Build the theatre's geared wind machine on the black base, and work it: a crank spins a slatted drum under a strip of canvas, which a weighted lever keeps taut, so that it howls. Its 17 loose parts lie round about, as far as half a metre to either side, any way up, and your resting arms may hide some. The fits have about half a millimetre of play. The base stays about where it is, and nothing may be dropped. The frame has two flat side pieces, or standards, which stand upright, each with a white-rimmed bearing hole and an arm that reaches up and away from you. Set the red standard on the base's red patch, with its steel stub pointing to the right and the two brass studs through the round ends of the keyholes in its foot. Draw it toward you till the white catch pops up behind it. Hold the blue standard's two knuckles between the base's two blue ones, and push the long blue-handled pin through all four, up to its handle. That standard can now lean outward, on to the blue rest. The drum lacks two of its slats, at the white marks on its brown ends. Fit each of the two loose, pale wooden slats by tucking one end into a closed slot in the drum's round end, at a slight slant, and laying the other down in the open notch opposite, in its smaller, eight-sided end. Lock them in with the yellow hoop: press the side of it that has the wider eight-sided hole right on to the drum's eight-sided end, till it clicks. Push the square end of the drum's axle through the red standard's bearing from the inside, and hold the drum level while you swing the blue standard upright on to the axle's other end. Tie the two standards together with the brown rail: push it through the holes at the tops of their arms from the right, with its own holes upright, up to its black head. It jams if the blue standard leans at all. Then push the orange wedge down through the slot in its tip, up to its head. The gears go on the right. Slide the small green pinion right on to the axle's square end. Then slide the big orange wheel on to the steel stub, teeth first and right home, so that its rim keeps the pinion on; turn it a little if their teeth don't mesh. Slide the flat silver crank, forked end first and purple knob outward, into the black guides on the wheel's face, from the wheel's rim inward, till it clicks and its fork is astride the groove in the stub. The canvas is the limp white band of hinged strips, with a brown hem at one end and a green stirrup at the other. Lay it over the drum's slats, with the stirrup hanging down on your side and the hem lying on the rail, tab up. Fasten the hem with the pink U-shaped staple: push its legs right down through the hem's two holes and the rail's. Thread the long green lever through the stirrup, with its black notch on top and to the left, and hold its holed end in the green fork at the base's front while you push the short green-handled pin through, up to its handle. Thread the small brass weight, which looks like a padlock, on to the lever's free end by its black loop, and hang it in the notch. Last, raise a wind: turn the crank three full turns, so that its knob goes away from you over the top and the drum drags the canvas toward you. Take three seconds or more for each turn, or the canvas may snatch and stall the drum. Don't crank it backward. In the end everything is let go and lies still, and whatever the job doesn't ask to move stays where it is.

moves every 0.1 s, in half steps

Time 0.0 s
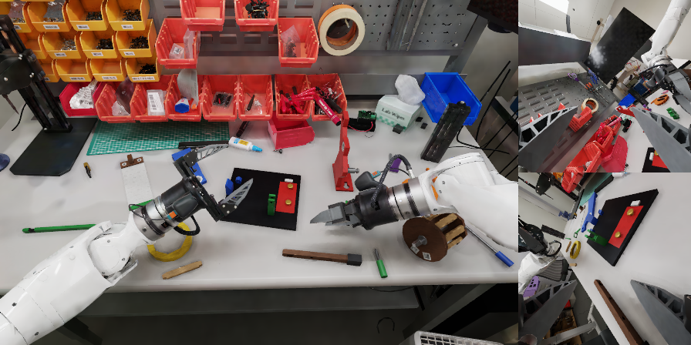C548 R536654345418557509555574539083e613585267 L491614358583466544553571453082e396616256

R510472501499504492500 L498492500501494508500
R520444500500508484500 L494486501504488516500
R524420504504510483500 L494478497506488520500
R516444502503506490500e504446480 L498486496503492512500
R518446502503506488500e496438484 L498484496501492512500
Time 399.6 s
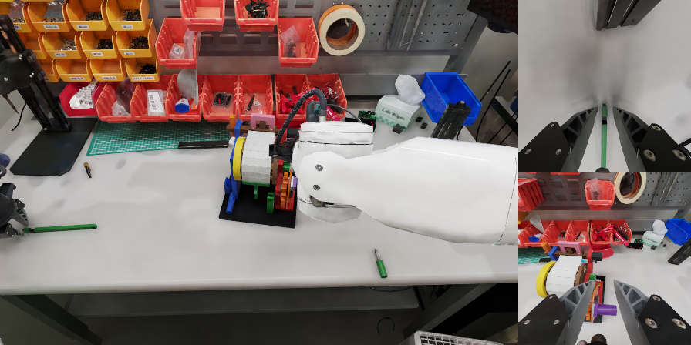C548 R526610363505561579600499494030e591549269 L356668351498598517492482598022e410577283

R539496468496498500500e550516477 L498504500500500500477
R546502457492494499500e561522468 L500500500500500500477
R553504450490494501500 L500500498500500500491
R537500468 L500502498500500500492
R537496468496498500500 L500502498500500500492
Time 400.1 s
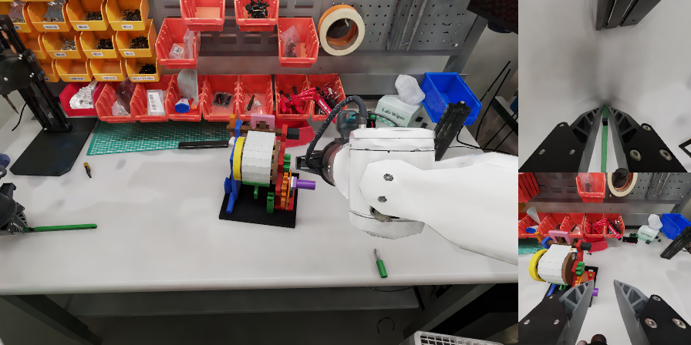C548 R536610354502566575600498498030e604552261 L356668351498598518492482598008e410577283

R546500455492496499500 L500502498500500500492
R555500450492496501500
R539500468
R539502468494498501500
R548504455492494499500
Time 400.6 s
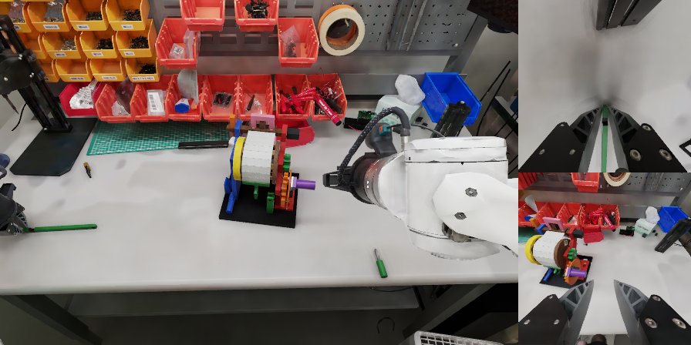C548 R547610343500570571600498503030e613556250 L356668351498598518492482598008e410577283

R557502450492496499500
R537502468
R533514473494498501500
R540532462490494499500
R540534462490496501500
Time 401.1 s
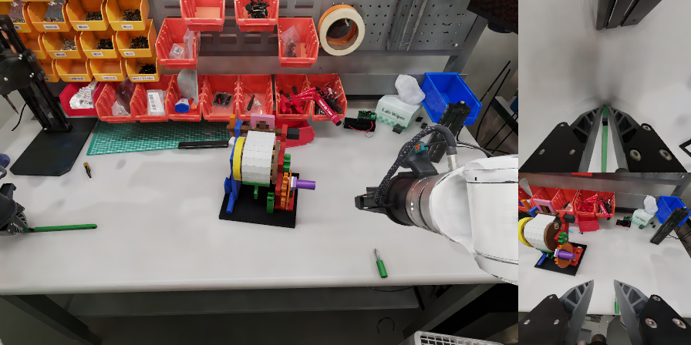C548 R557614334498575566600497507030e622564240 L356668351498598518492482598008e410577283

R531546471492496503500
R526560475492494501500
R525572473490494501500
R522574474490494501500 L500492500
R522578474488496501500 L500482500
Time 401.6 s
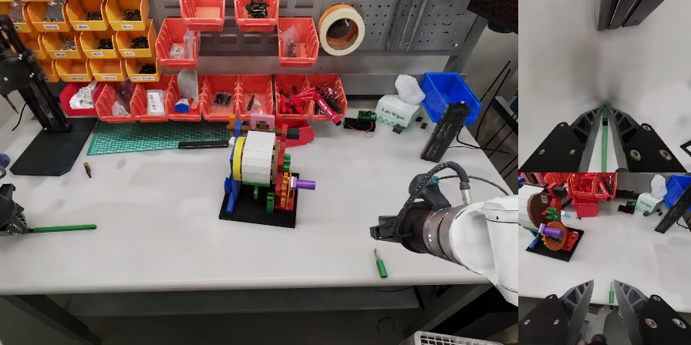C548 R564628328494579561599498512030e627575233 L356668350498598517492483598008e410576283

R520578474488494501500 L500474502
R512554483492496501500 L500482504
R512554483492498501500 L502476502
R516564480490494501500 L502466500
R520574474488494501500 L502462502
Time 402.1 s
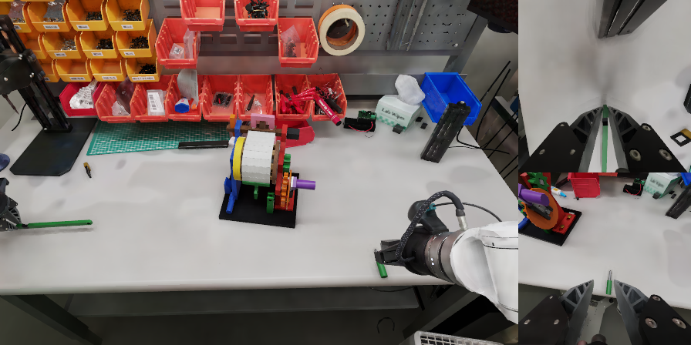C548 R568642324492583556599499517030e629582228 L356662349498598517492483598008e410573282

R514554481492498501500 L502474500
R510546483492498501500 L500486502
R509544485494496501500 L500494502
R511542485494498501500 L500496504
R509534485494498501500 L501496506
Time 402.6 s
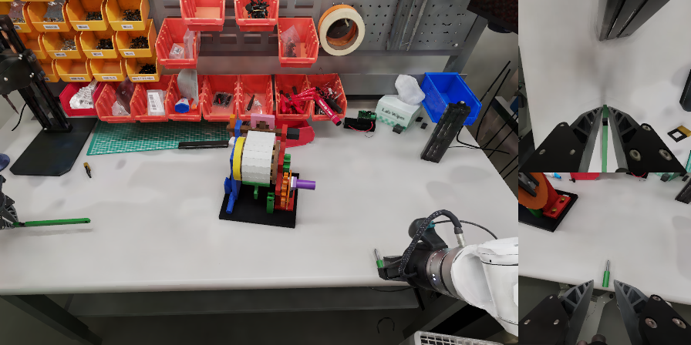C548 R570652321490585552598500519030e629587225 L356660349498599517492483598008e410571281

R505528489494498501500 L501496506
R505524491 L501496506
R505522491496498498500 L500498504
R505520491
R503520492
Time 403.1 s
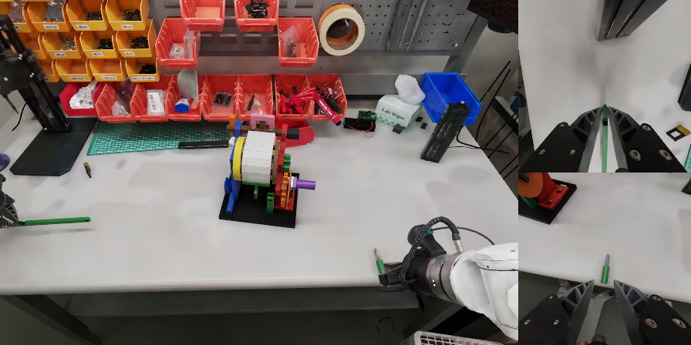C548 R572656320490586550598499521030e629588224 L356659349498598518492482598008e410571281

R505520491496498500500
R501516492
R504510496
R502506496
R502506498
R500506498
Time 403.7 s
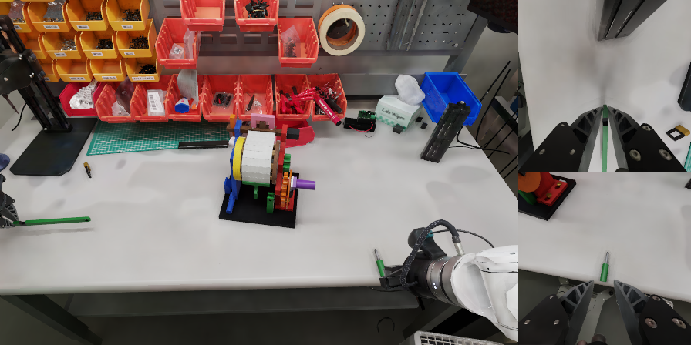C548 R572658319489586549598500521030e630589223 L356659350498598518492482598008e410571281

R500506496
R500504498
hold
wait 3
R497518508
R496538517
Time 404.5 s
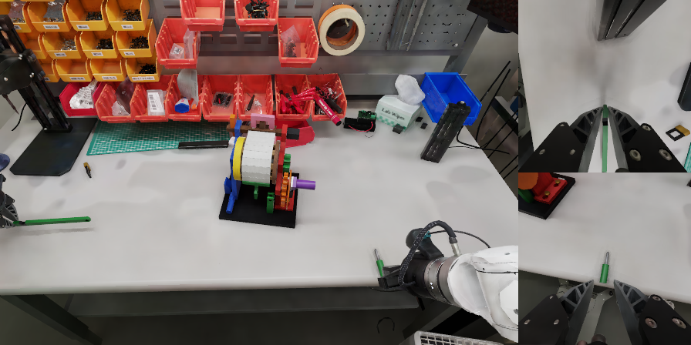C548 R572660320489586550598500521030e629588224 L356659350498598518492482598008e410571281

R493544515
R495542513
R495532513
R497528510
R499514506500500500470
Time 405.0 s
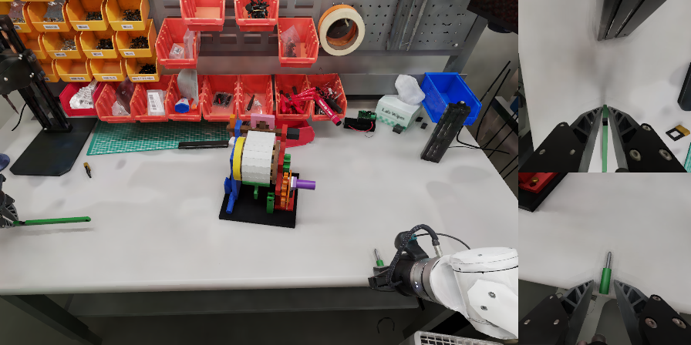C548 R571668324489587549598500522023e629586230 L356659350498598518492482598008e410571281

R500506500500500500470
R500500502500500500485
R498500500500500500486
R498500500500500500486
R500500500500500500486
R500486498
R500472496
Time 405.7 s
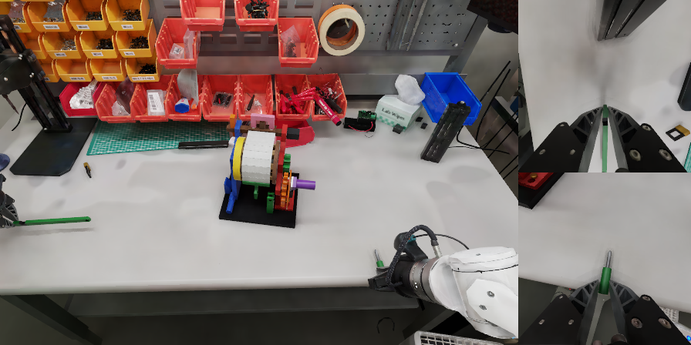C548 R571668323489587548598500522015e629586230 L356659350498598518492482598008e410571281

R503454492
R505442489
R504460496
R503480506
R502494504
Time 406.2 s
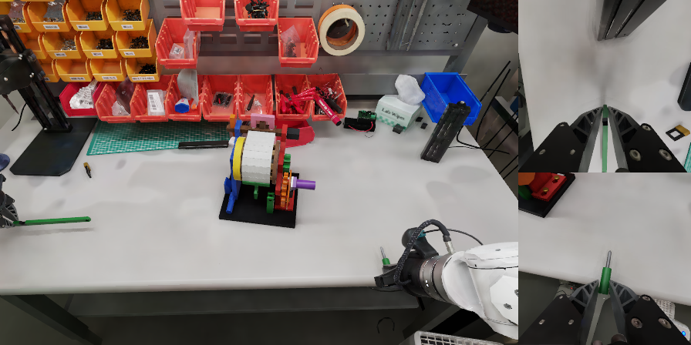C548 R571661321489587548598500522015e629587226 L356659350498598518492482598008e410571281

R502494502
R502494502
R500494504
R500496502
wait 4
R471498507500502500490 L529496507498502500492
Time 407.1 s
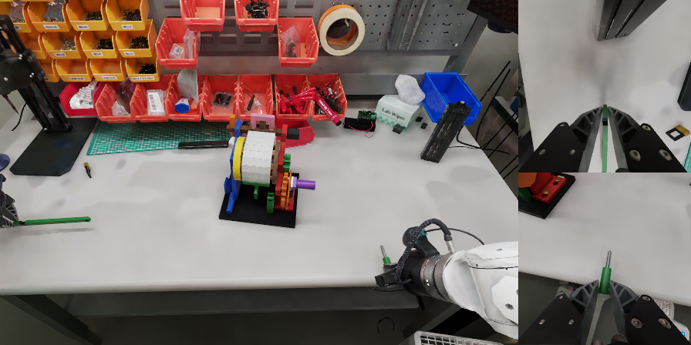C548 R570660321490586549598500521015e629586228 L357659350498598518492482598008e411570281

R443496514500504500490 L558494514496504500492
R427496513500502498490 L576492515496506500492
R454500507 L545498504
R452500505498500498490 L545498504496504500493
R439498510 L557498506496502502492
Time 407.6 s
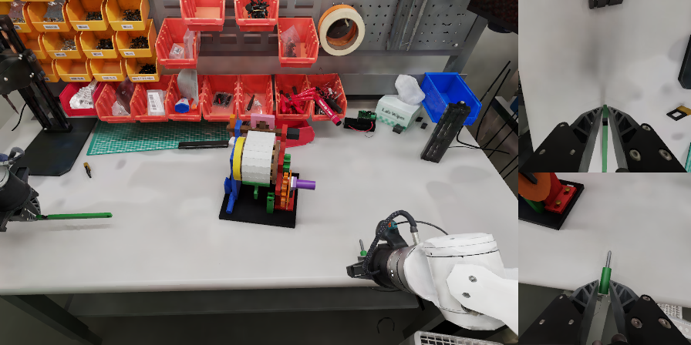C548 R557658324491586550599501516015e625577242 L371657354497599516495484599008e417561283

R425496515500502498490 L574494515496506502493
R455500509 L545498504e533480513
R454500507 L543498504e535482513
R441498512500504500490 L553498505496502502493
R425496515500504500490 L572496513494506503493
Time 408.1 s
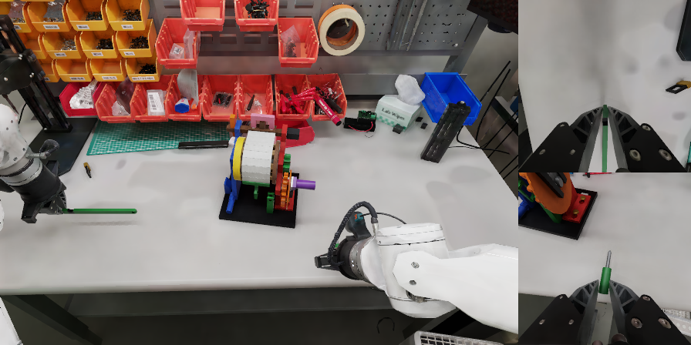C548 R543657328493586550599501512015e616570258 L385656357496599514498486599008e427554285

R452500507 L545498508
R453500509500500498490 L545498506
R441498512500504500490 L557496506496502502493
R423498514500502500490 L576492517496506502493
R453500509 L547496507
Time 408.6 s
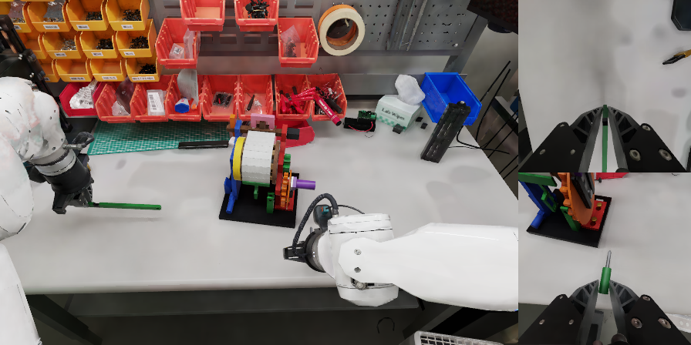C548 R529656331494586551600501510015e604566271 L399654360494599512502489599008e436551287

R450500507500502500490 L545498506
R441498512 L557496508496502500493
R423498514500502500490 L576494515496506500493e552494513
R453500509 L545498508e537498510
R457500510500502498490e463518530 L539498504496504502493
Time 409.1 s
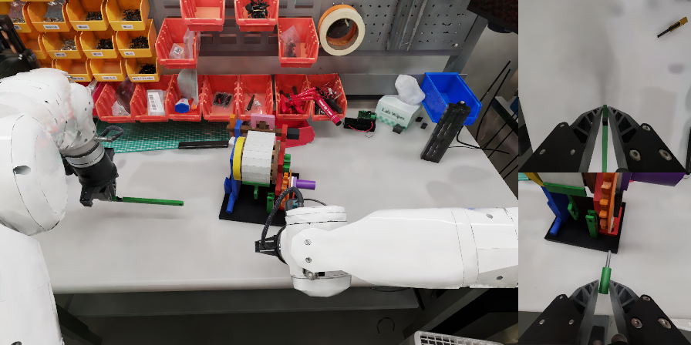C548 R517654334496586551600500506015e592565279 L412653363494599510504490599008e444549289

R454500519e457522532 L553498507496504502493
R438500522498502502490 L574494517496506502493
R461502512 L545498506
R476502522 L543496510
R481504536 L556494513498502502493
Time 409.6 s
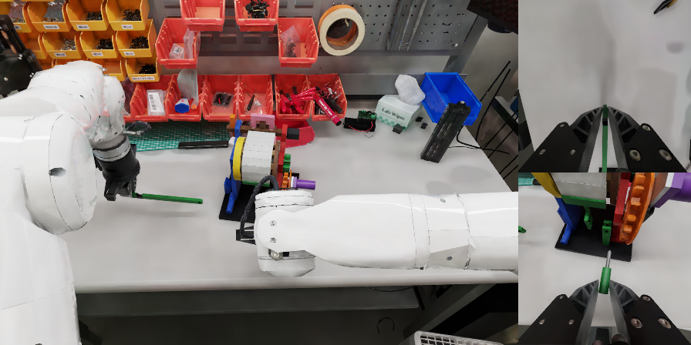C548 R508654340497586551600501505015e584568284 L426652366493599508507493600008e451549291

R476502547500502500490 L574494517496506502493
R483502528e481522514 L543496510
R491502507e497522508 L543496510498504500493
R496506496 L556494513496504502493e539512508
R500504500 L570494517498506502493e547516509
